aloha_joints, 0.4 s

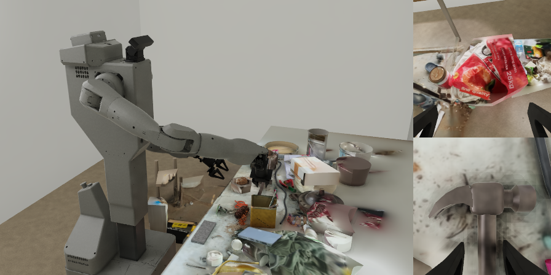R joints -70 -13 91 47 -23 -22 58, 735 47 14, 0 39 -92, 100 1 1, 39. L joints -23 9 1 -110 1 36 -2, 476 285 -67, 79 7 -61, -2 -99 -15, 89. Torso joints -336. Base. Camera 1002 -1655 890, -29 89 -34, 95 31 0
[-0.394, 0.160, 0.020, -1.923, 0.019, 0.622, -0.026, 0.99, -1.223, -0.235, 1.584, 0.814, -0.407, -0.391, 1.013, 0.43, -0.336, 0.000, 0.000, 0.000]

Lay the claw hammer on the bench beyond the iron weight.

[-0.394, 0.160, 0.020, -1.923, 0.019, 0.622, -0.026, 0.99, -1.265, -0.282, 1.573, 0.928, -0.407, -0.467, 1.040, 0.45, -0.336, 0.000, 0.000, 0.000]
